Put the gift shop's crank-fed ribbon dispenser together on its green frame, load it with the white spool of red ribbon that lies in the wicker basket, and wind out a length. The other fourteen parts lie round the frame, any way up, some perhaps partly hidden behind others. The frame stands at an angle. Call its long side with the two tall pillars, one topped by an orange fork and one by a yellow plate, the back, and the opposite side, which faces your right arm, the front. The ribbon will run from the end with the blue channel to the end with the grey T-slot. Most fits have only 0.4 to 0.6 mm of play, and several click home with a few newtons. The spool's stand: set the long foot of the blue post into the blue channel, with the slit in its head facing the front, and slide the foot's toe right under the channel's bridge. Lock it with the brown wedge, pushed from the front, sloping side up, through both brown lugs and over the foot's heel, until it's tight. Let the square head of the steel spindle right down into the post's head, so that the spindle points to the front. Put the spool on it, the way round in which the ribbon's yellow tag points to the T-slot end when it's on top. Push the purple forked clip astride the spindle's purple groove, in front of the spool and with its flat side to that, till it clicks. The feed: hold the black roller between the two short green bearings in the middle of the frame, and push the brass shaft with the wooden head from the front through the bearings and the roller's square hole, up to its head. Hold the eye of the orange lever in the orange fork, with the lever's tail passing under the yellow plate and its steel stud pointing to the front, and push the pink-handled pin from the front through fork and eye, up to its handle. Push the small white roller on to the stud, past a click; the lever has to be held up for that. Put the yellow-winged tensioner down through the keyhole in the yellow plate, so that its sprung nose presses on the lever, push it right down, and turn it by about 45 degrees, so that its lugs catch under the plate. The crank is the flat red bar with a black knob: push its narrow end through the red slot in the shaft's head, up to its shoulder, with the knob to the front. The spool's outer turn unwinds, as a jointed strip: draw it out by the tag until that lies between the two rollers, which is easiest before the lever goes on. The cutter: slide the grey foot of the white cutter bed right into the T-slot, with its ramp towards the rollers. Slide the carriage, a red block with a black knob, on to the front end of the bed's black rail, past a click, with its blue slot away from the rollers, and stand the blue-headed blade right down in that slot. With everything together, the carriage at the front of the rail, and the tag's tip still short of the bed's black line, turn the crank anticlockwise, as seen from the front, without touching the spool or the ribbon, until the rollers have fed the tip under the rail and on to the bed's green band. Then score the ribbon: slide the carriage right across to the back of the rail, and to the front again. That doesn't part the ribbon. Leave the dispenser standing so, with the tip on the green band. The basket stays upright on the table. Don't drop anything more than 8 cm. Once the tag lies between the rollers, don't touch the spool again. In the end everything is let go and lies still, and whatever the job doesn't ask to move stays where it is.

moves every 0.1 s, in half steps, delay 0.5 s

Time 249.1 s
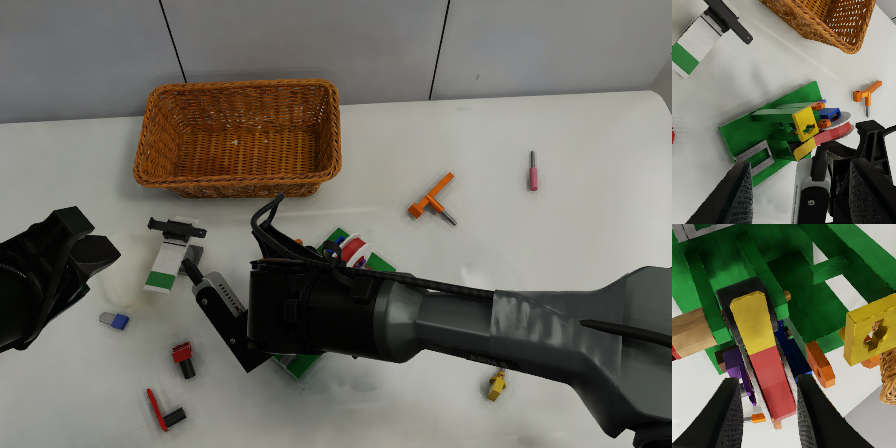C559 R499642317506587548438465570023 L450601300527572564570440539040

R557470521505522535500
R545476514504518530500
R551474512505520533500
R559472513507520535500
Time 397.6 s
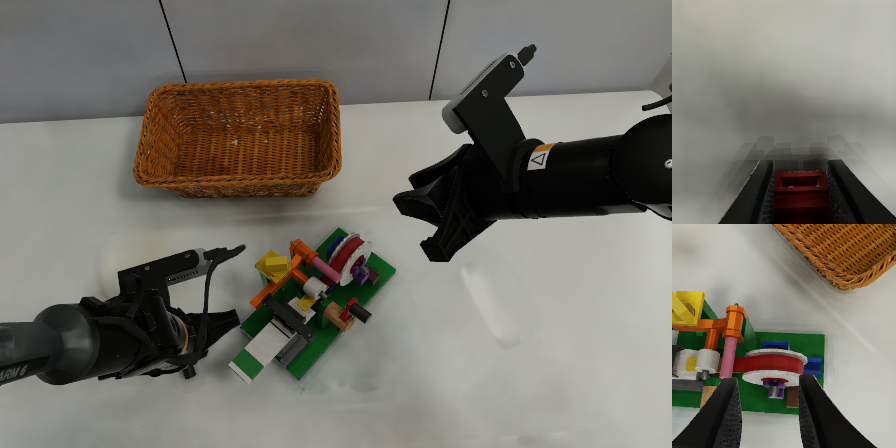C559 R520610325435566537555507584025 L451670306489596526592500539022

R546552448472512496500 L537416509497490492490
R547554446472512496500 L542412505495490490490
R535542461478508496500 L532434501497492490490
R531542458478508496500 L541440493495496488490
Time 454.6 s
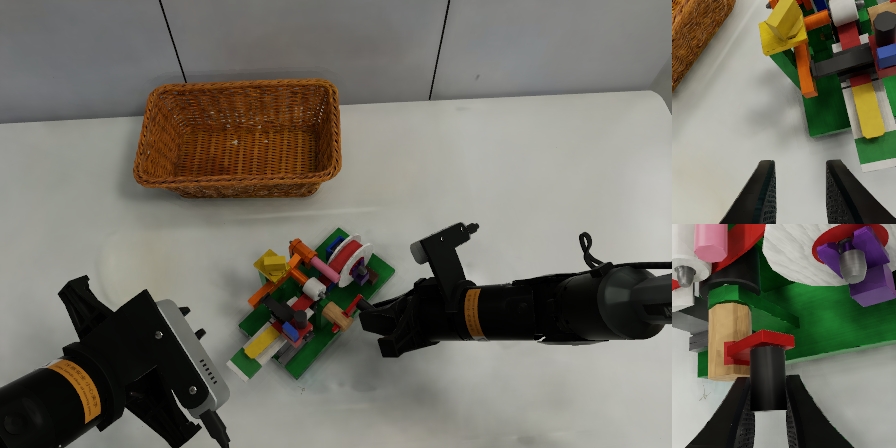C559 R512655310424562520558550564013 L466625297534569564563534430021

R498496498
hold
hold
hold
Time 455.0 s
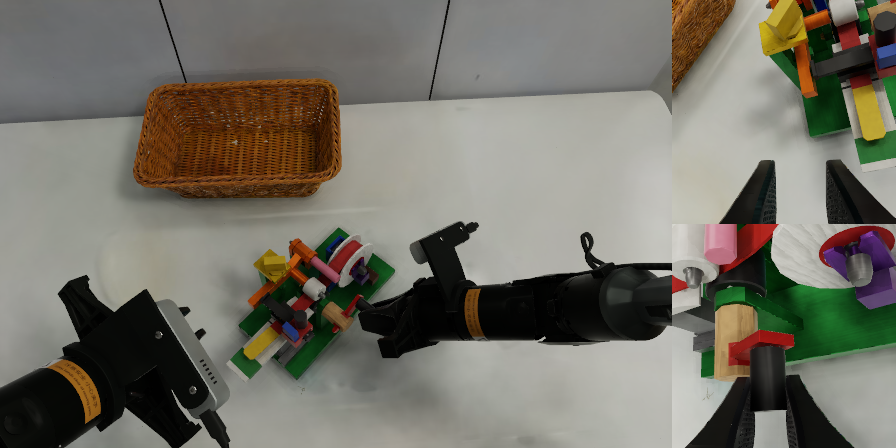C559 R511654310424562520557550565013 L466625297534569564563534430021

hold
hold
hold
hold
hold
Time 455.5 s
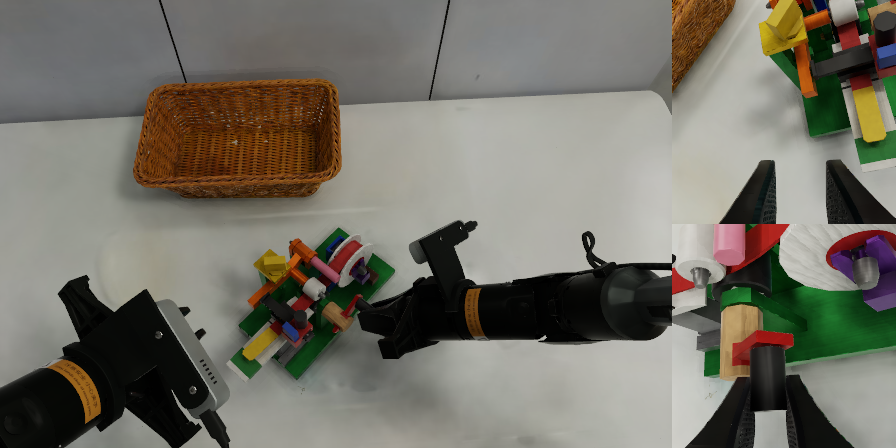C559 R511654310424561520557549566013 L466625297534569564563534430021

hold
hold
R500502500498502498514
R500502500498502498509
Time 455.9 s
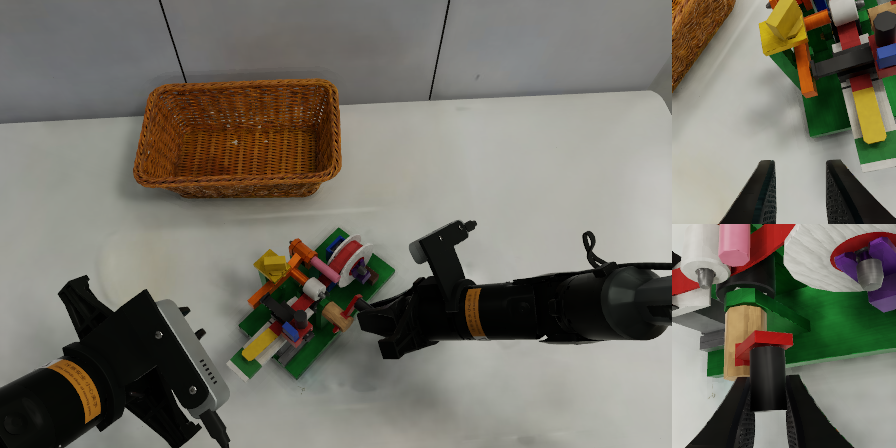C559 R511654309423561519556550566013 L466625297534569564563534430021

R500502500500502498505
R502502502
R504502502
R504504502
R502502502
R512496501 L527508492496506494500
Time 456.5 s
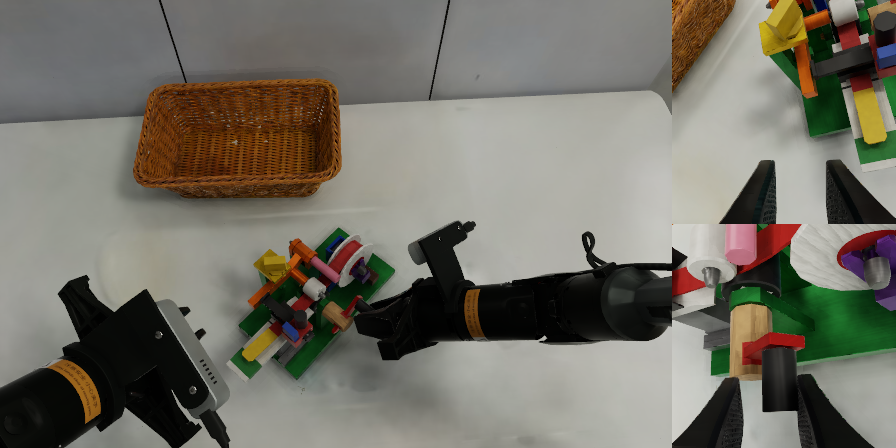C559 R511653309423561519556550566022 L466625297534569564563534430021

R522488500 L551518484491514485500
R530478502502504500500 L576522478488518475500
R536474503502506498500 L588526475486520469500
R530478502502506498500 L574522480490516473500
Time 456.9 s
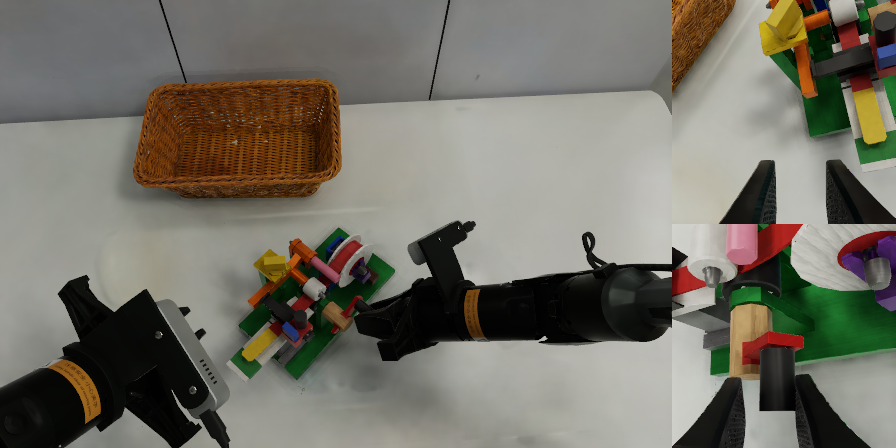C559 R511653309423561519556549567021 L466625297534569564563534430021

R525468518508516499500 L571520486492512471500
R523456534514526497500 L575520492493508467500
R519460534512524499500 L561516495494504471500
R517452537512530501500 L545514510498494472500
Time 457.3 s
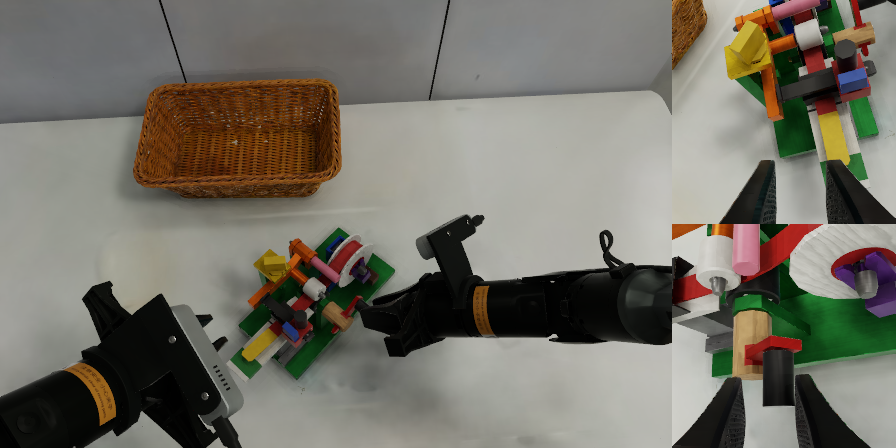C559 R513650310423560521556548567021 L473627295544568559562525425021

R517442541514534505500 L536518523500486472500
R513448537512532505500 L526514522502486476500
R518438532509534507500 L505518533507478485500
R520428526507536511500 L487522541511470491500
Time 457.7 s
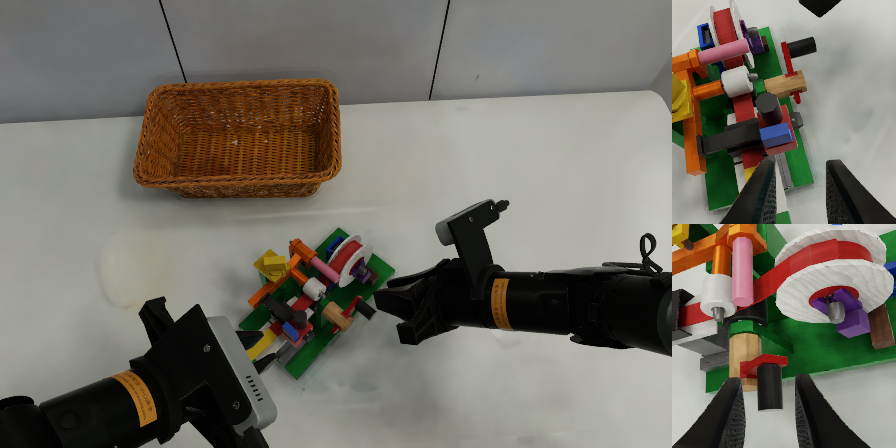C559 R516643313425558532562542566021 L485630292558563552560510421021

R518438522505530508500 L481522537510474495500
R523438508497532512500 L486512525508482499500
R527432494491534517500 L493506509504494500500
R523448492491528515500 L498504502
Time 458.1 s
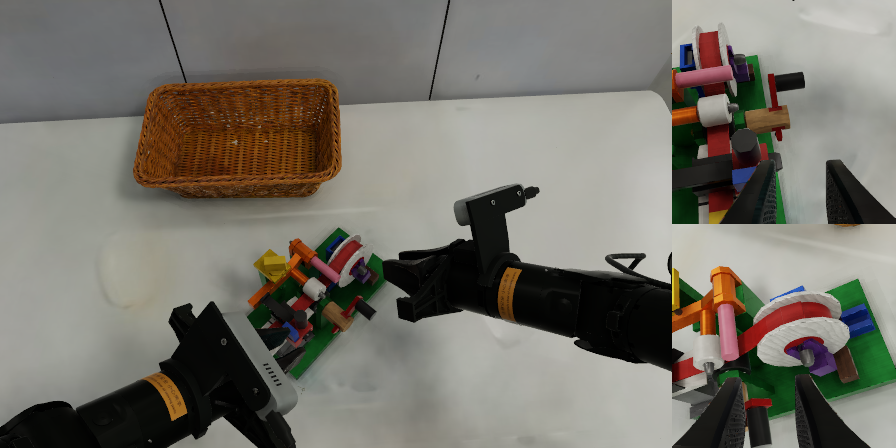C559 R519635318431554548571539558021 L490633295562555555566500425021

R520456474480524518500 L498506500
R520460451472520520500 L498506500
R515468459477516516500 L498506500
R512476449473508516500 L498504500
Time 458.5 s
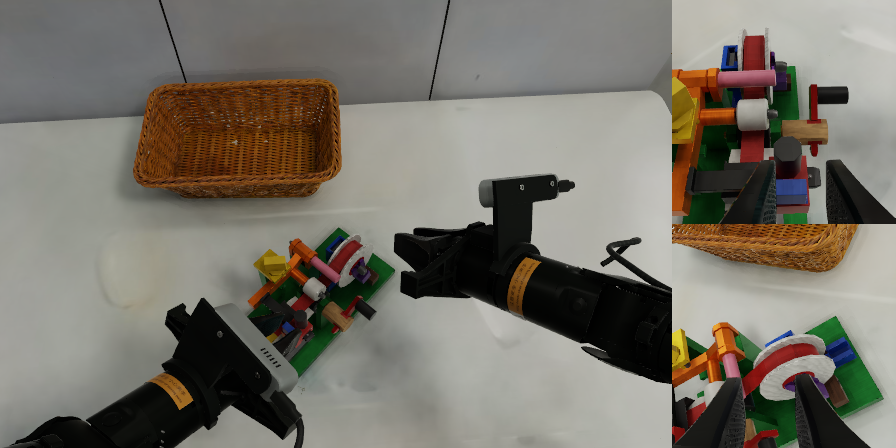C559 R521624320438550560578541547021 L488635300557550565576499435021

R507482442473502514500
R505482438473500514500
R502486446477498512500
R501488458481496509500
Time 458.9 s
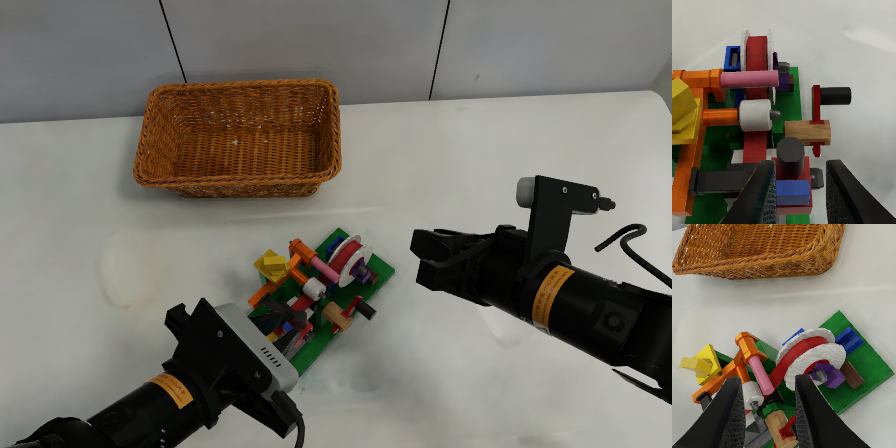C559 R525617315441550564579553531021 L488635300556550565576500435021

R499490466485496507500
R496490472488496505500
R498490478492496505500
R499490482492498505500
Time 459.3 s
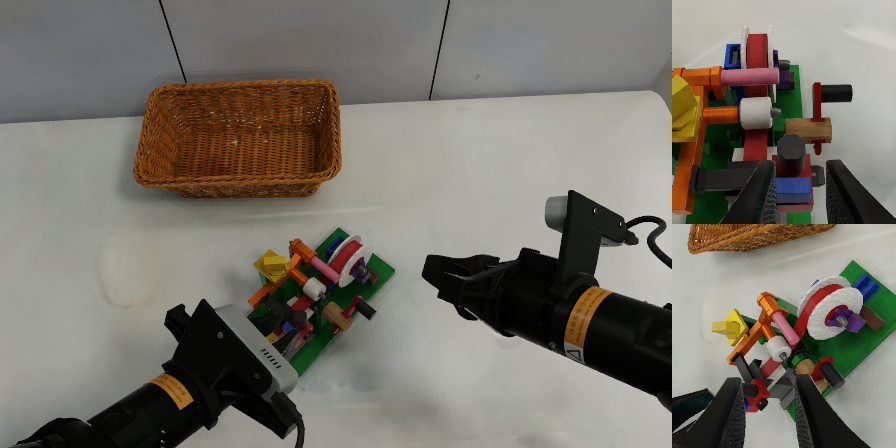C559 R526614305438554557575563521021 L488636300556551565576500435021

R499490484494498504500
R499490484494498504500
R499490484494498504500
R499492490496500504500
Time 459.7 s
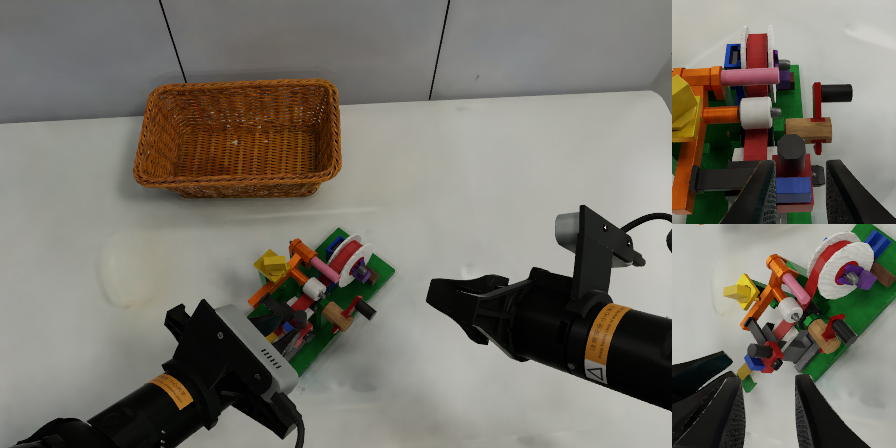C559 R526613299435557551572567517021 L488636300556550565576500435021

R498492496
R498494500
R500494504
R500494504
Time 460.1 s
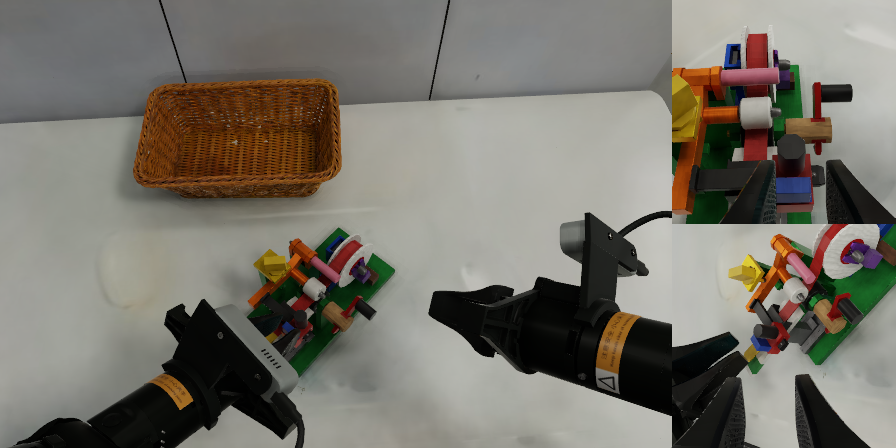C559 R526612296433557547571569516021 L488636300556550565576500435021

R502494506
R500494504
R500496504
hold
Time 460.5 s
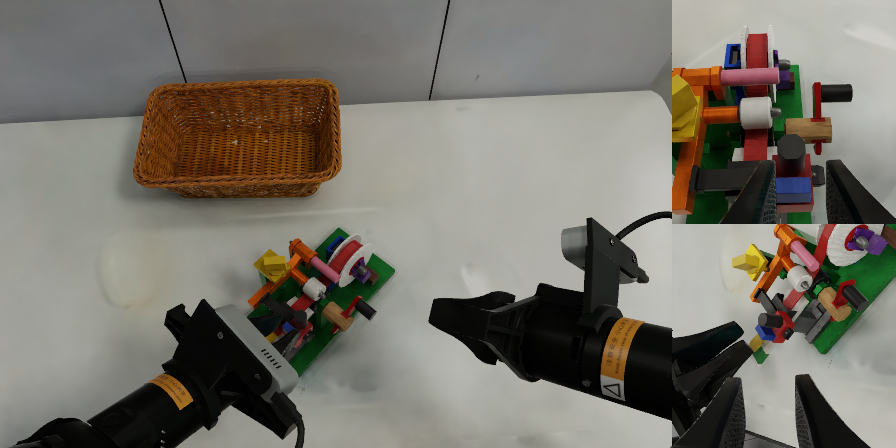C559 R526612294432558546569571514021 L488636300556550565576500435021

hold
hold
L507508513
L512516525
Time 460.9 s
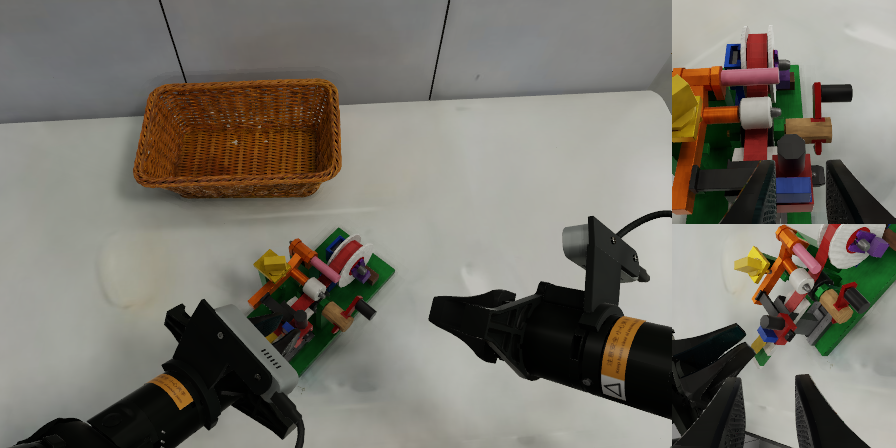C559 R526612294432557546569571514021 L488636300556550565576500435021

L520518532
L525512536
L511502533502500494500
L495494532502498494500
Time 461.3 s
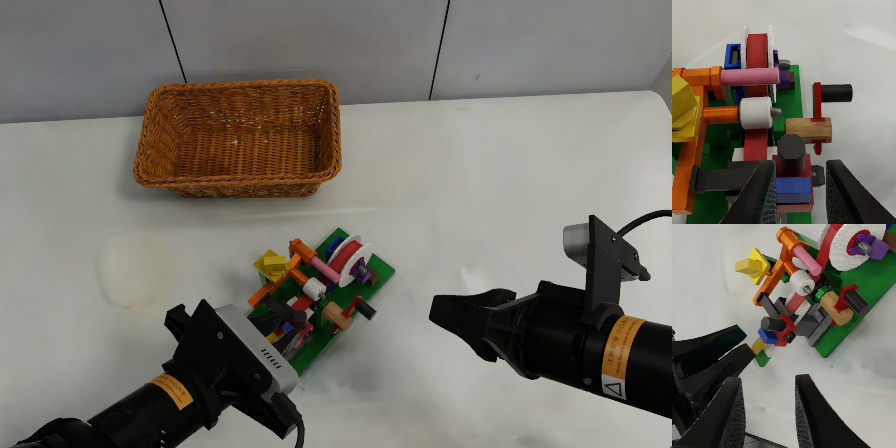C559 R526611294432557546569570515021 L488636300556551565576501435021

L484492529
L480492528
L480494526
L484494523
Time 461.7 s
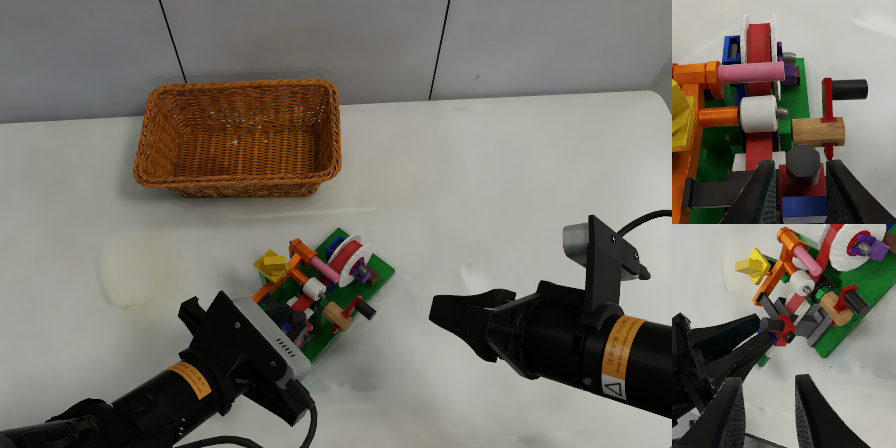C559 R526611294432557546570570515021 L490641304555552565575502434021

L488494519
L493494513
L493496511
L493496513
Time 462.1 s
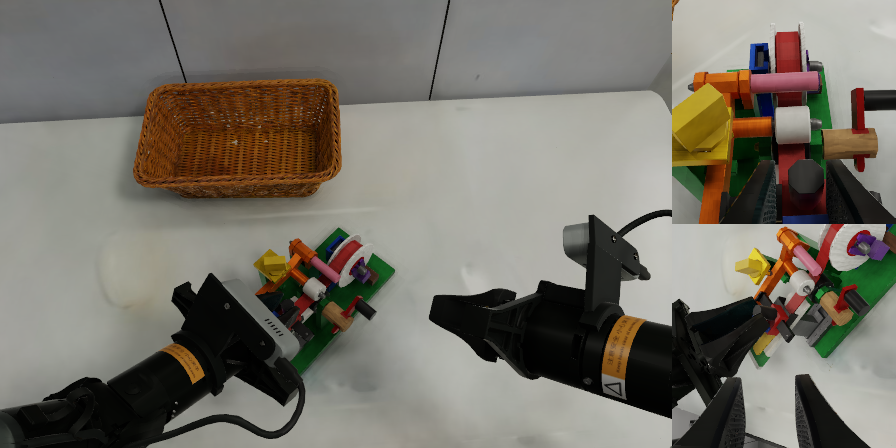C559 R526611295432557546569570515021 L487640309556551566576501435021

L491494515
L491494515
L493494513
L497494512
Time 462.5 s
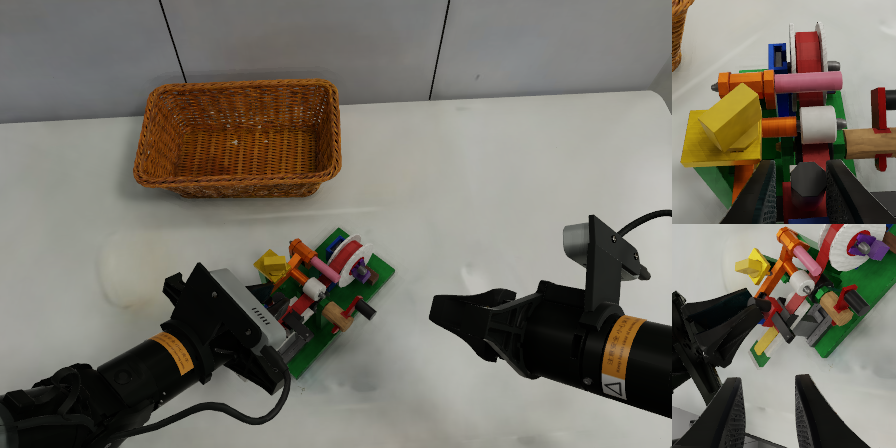C559 R526611295432557546569570515021 L484640311556551565576501434021

L501494508
L501494508
L501494508
L501494508
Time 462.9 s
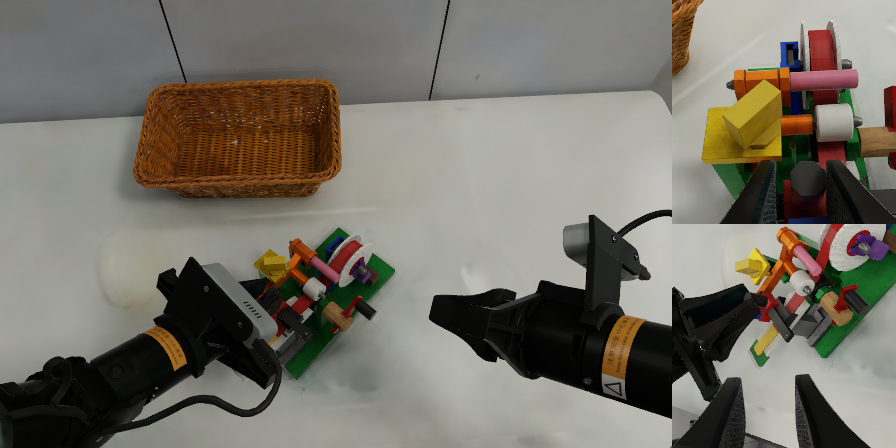C559 R526611295432557546569570515021 L482640312556551565575501434021

L502494506
L500496504
hold
hold
hold
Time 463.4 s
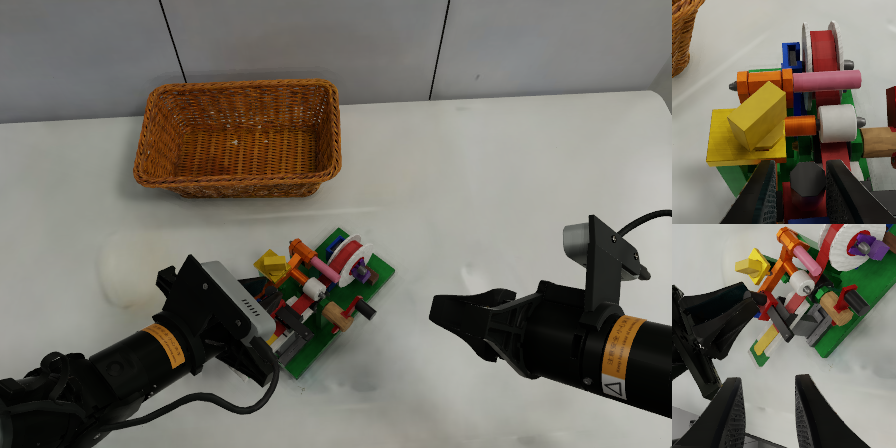C559 R526611295432557546569570515021 L482640313556551565575501434021

L511498491
L524498480
L530500474500502500500
L530502470
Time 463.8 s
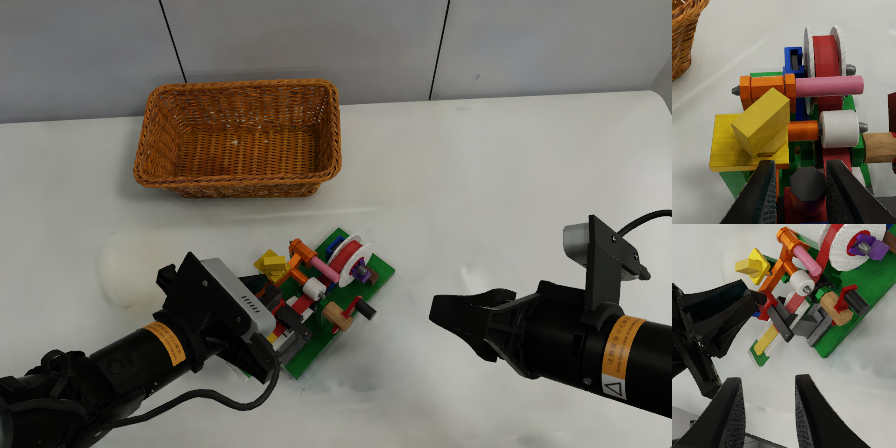C559 R526611295432557546569570515021 L482640313557550565576500434021

L518502477
L516504477498500500500
L516504477
L516504477
L509504483
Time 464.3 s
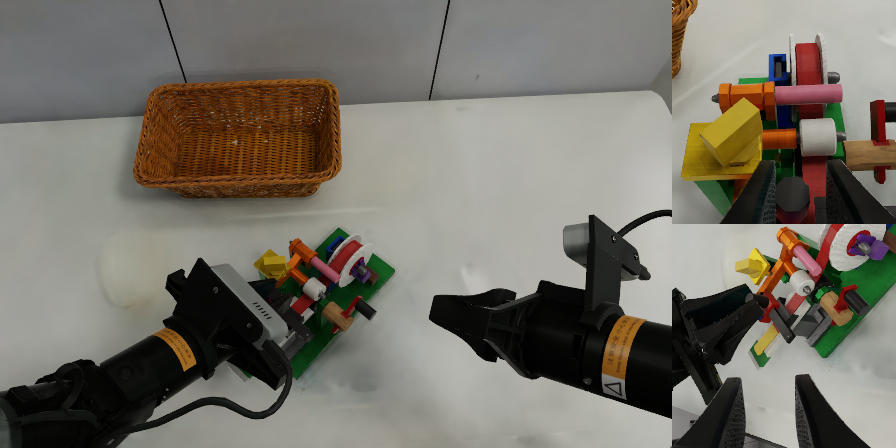C559 R526611295432557546569570515021 L486639311557549566576499435021

L509504485
L511504483
L513502483
L513502483
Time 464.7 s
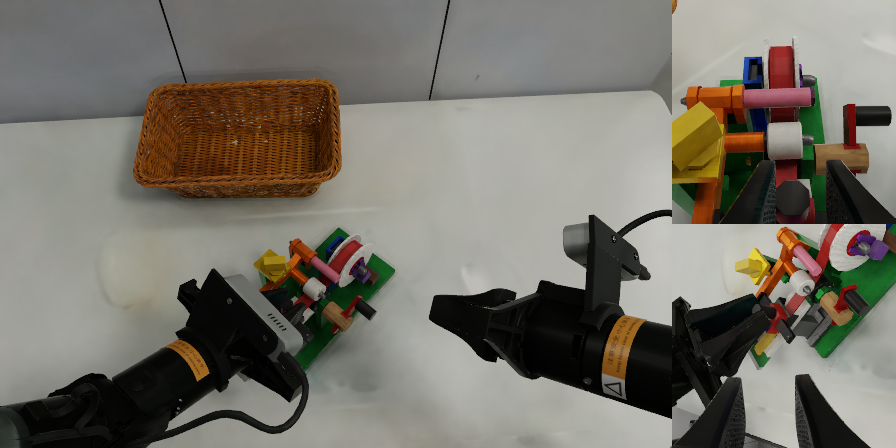C559 R526611295432557546569570515021 L489639309557549565576498435021

L511502485
L509500491
L504500494
L502500496
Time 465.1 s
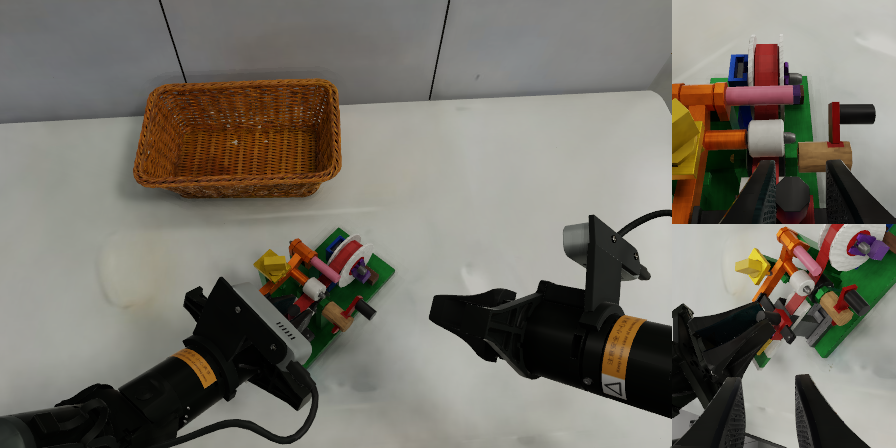C559 R526611295432557546569570515021 L491639307557550565576498435021

L502500496
L502500496
L502500496
hold
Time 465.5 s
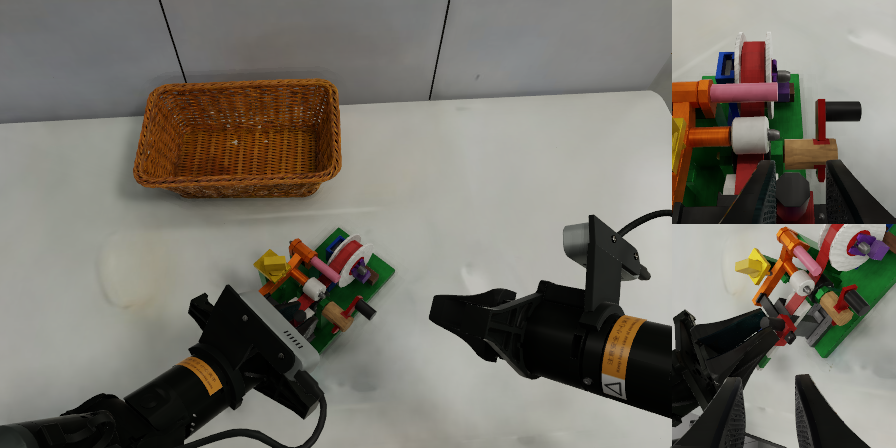C559 R526611295432557546569570515021 L492640305557550565576498435021

hold
hold
hold
L492496497
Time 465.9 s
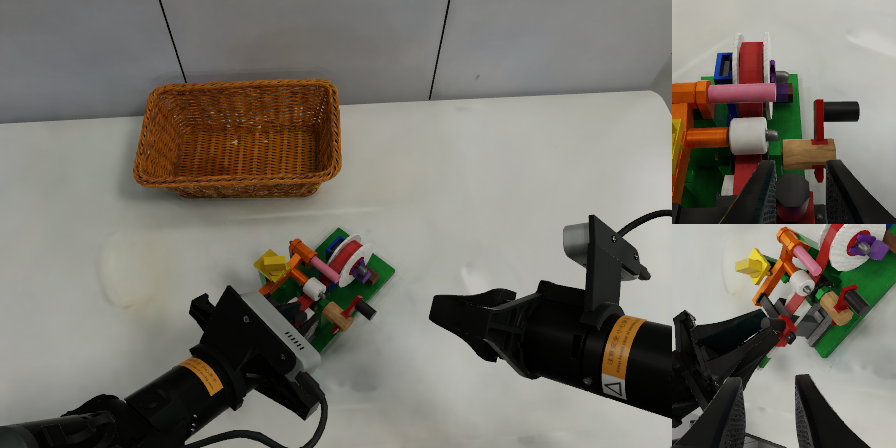C559 R526611295432557546569570515021 L493639305557550565576499435021

L484492495
L479488488
L476490478
L481488464496508506500
L488484455491516507500
L491482441489526517500
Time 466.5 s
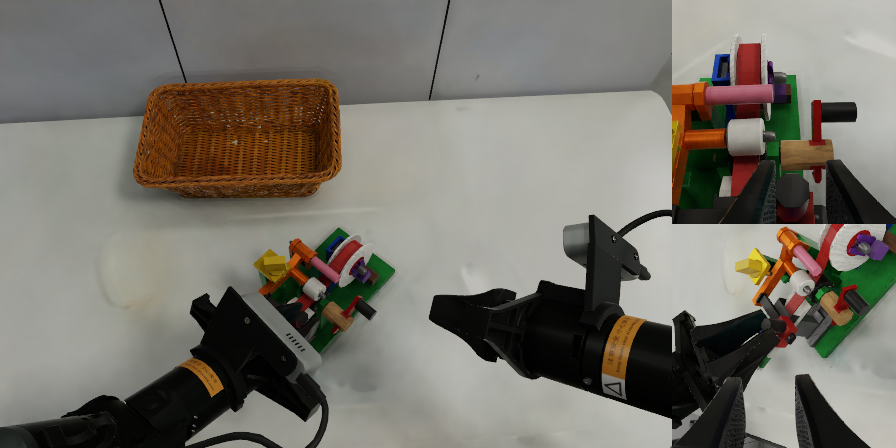C559 R526611295432557546569570515021 L493639305557549565576499435021

L485482435490534525500
L464482451495528536500
L442484471500520544500
L422486494506506547500
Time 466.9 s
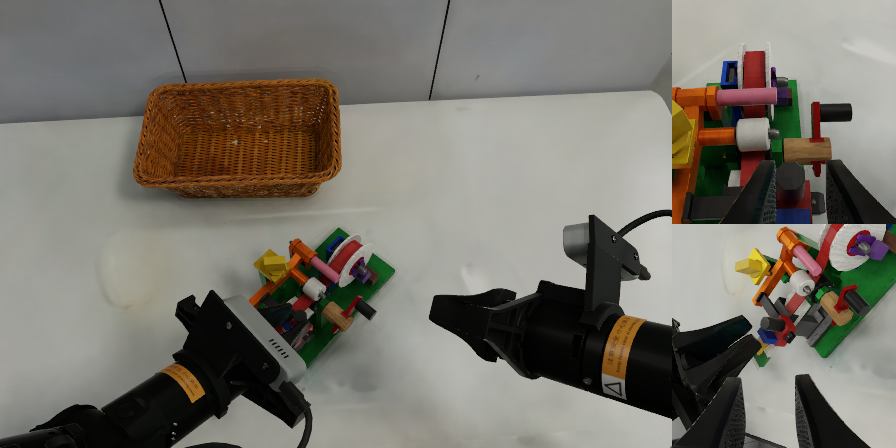C559 R526611295432557546569570515021 L490635302559548565575499433021

L417488507509494543500
L422490518509488535500
L432488521508486527500
L444486518507486519500
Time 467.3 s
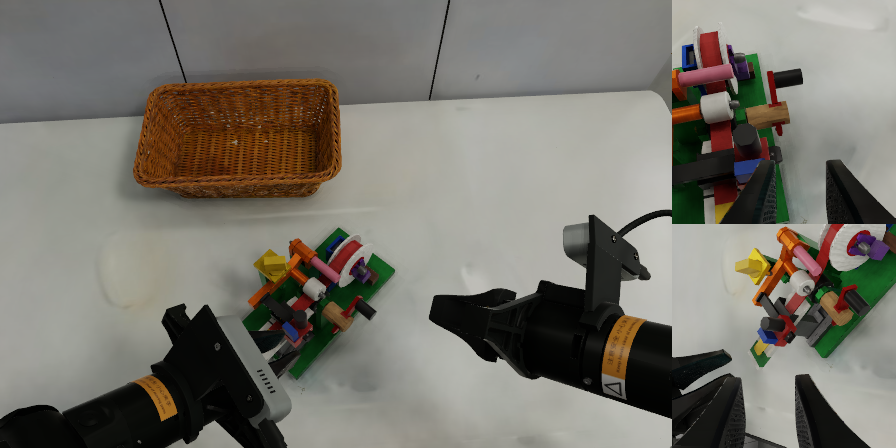C559 R526611295432557546569570515021 L488631293562558553563504422021

L455486512505488514500
L461488511505488512500
L467490511505490510500
L469492510503490508500
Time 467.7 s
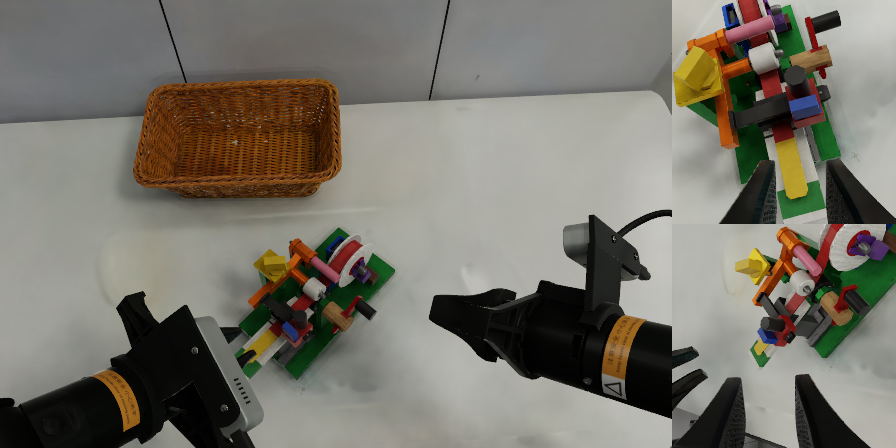C559 R526611295432557546569570515021 L477629293548567556559522422021

L471492510504492506500
L473490508504492506500
L473490508503492508500
L477492506504492506500
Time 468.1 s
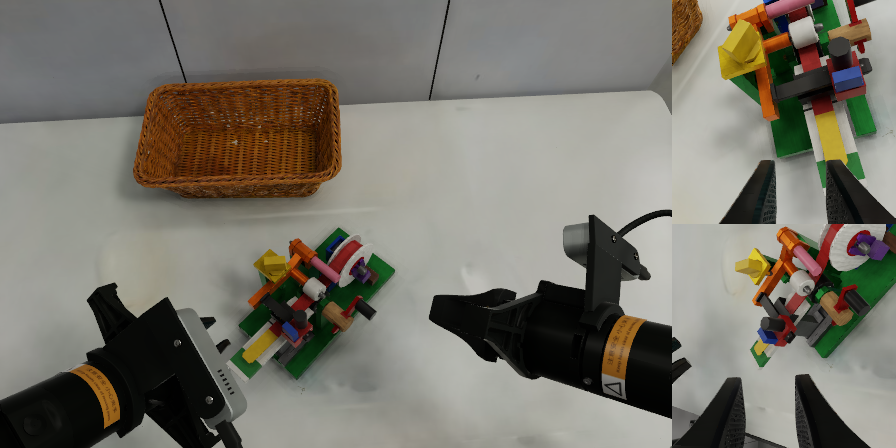C559 R526611295432557546569570515021 L471627295541569560561528426021

L481494507502494504500
L488496503
L490496501
L490496501
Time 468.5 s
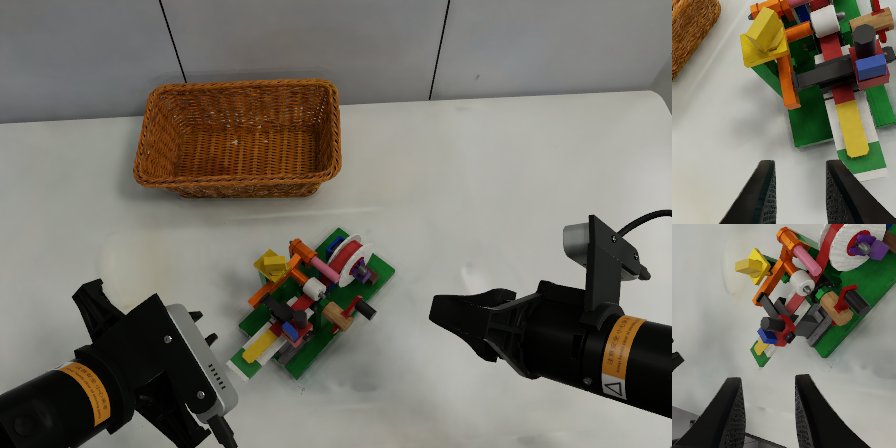C559 R526611295432557546569570515021 L468626296537569562562531428021

L490496501
L492498501
L496500500
hold
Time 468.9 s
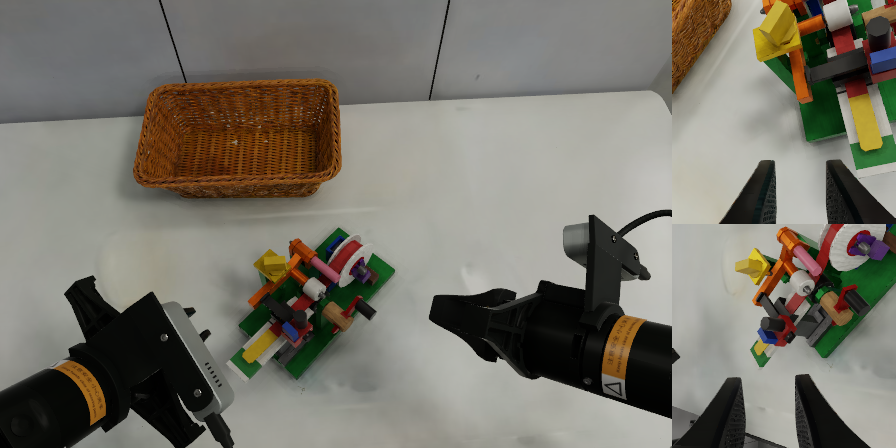C559 R526611295432557546569570515021 L467626297535569564562534429021

hold
hold
hold
R503478484500494502490
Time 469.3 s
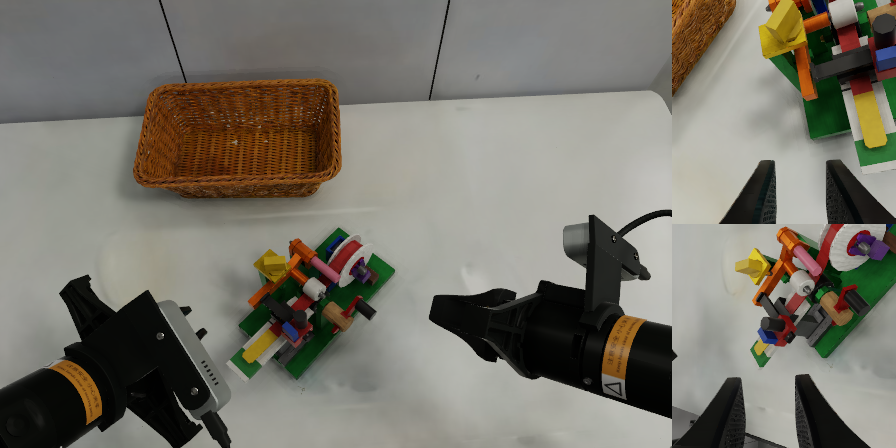C559 R526611295432557546569570515021 L466625297534569564563534430021

R507458466500488502490
R482460454502476506489
R456474448503466508494
R455490458504470506500
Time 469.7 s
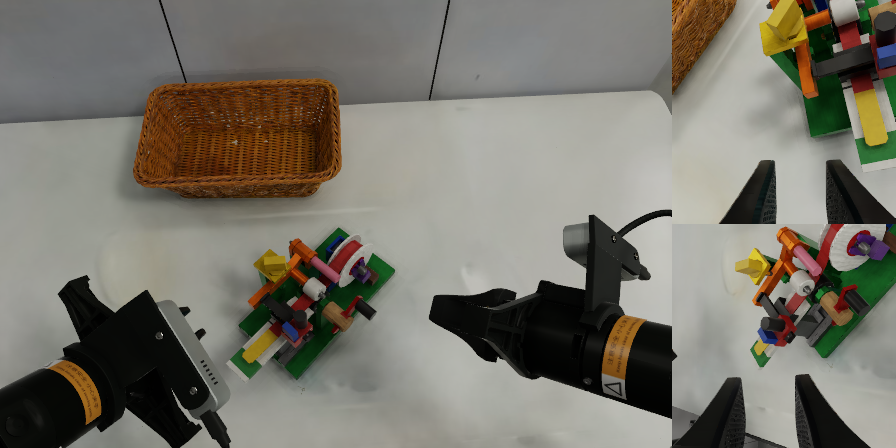C559 R526611295432557546569570515021 L466625297534569564563534430021

R443492463505472508496
R430496466507470511500
R434498469507474511500
R430510478509480511500
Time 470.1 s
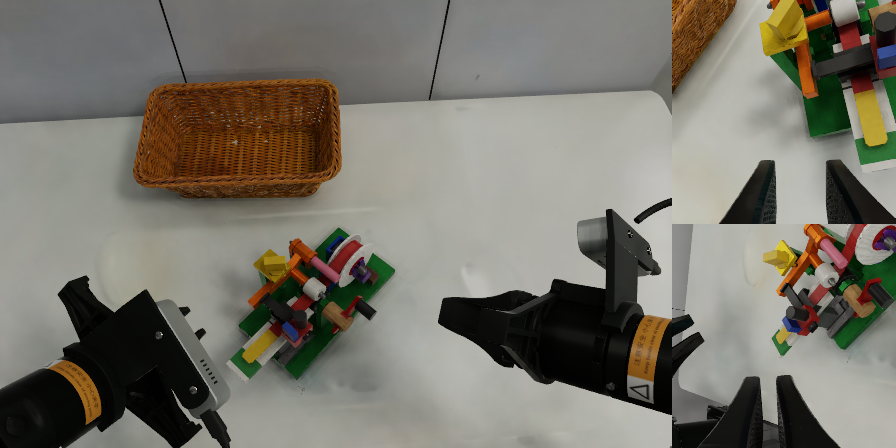C559 R524605291427554542565573521004 L466625297534569564563534430021

R425528488511484507500
R420540494513486507500
R433558507518496497500
R448572520523506490500
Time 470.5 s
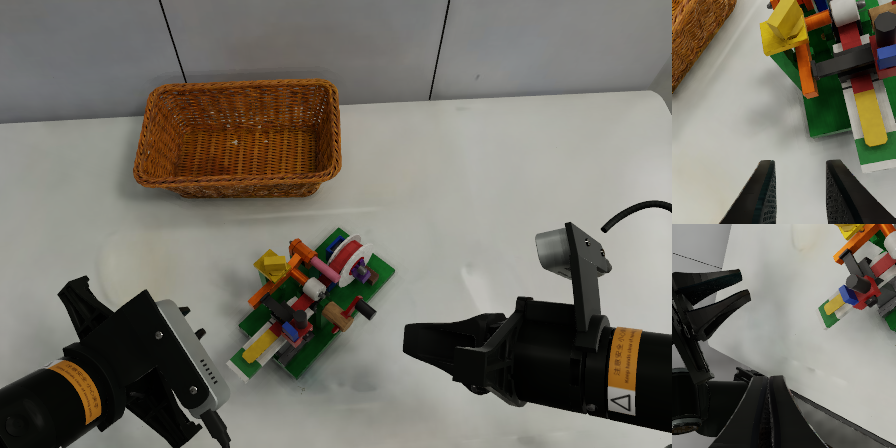C559 R515602284417547531556576534000 L466625297534569564564534430021

R464576523523510486500
R484582525524514478500
R502590530526518470500
R508574523520514474500
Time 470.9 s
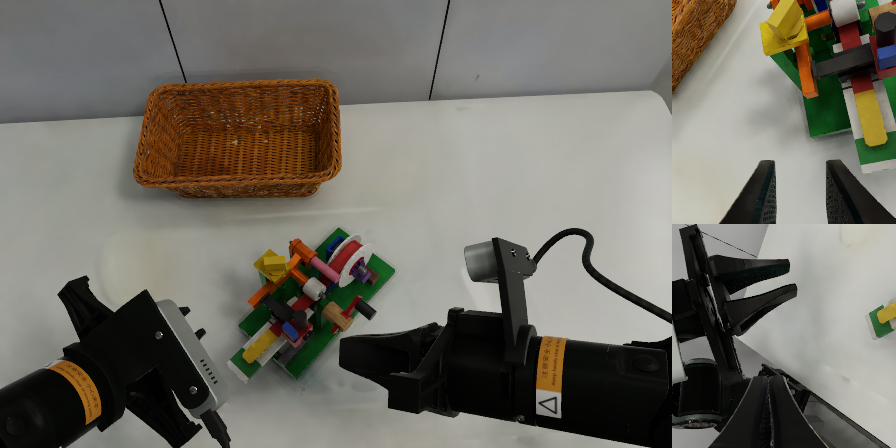C559 R502604283412540526547577543000 L466625297534569564564534430021

R518572520519512469500
R524576520521512466500
R534586521523514458500
R542588521524514456500
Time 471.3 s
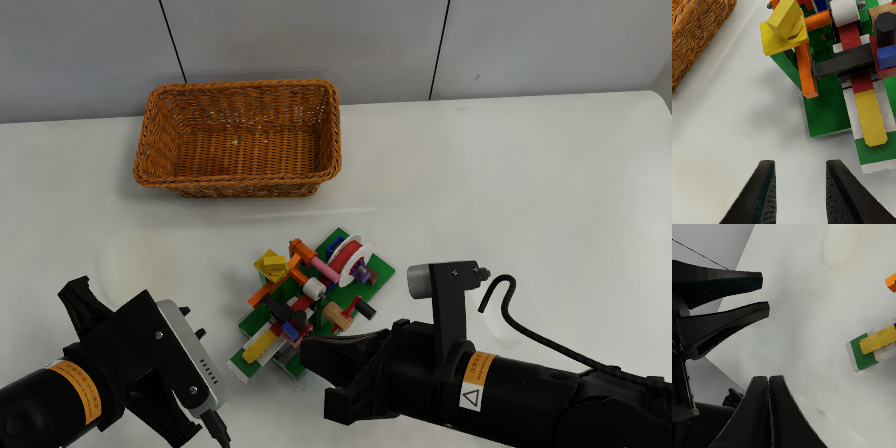C559 R496615287416541536554568549000 L466625297534569564564534430021

R551582520522512454500
R555578518522510454500
R555574516522508452500
R553572516520508451500
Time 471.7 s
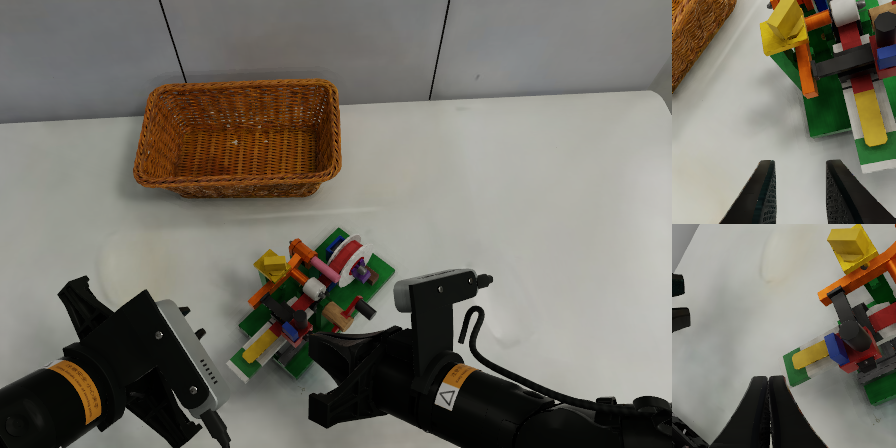C559 R498625291427548548568553551000 L466625297534569564564534430021

R549572518520508451500
R545568520520508455500
R533552513515504467500
R519544512510502477500
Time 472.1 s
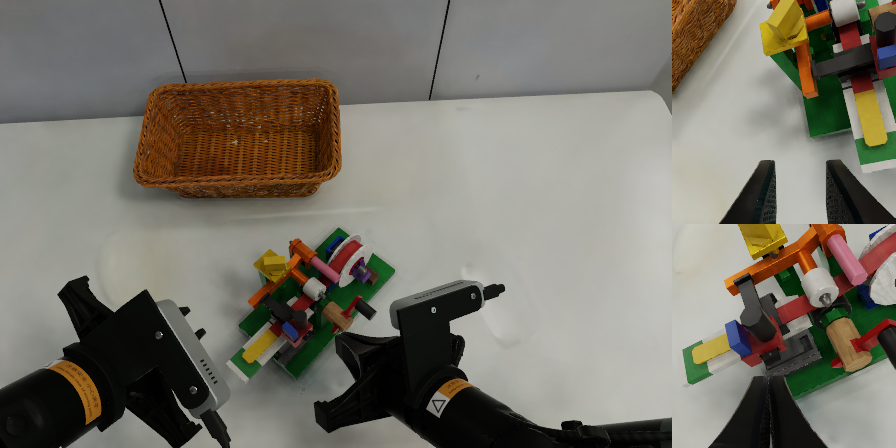C559 R504636295443556560581529550000 L466625297534569564564534430021

R509542511505500482500
R503540510505498486500
R497532508505498490500
R495524508505498492500
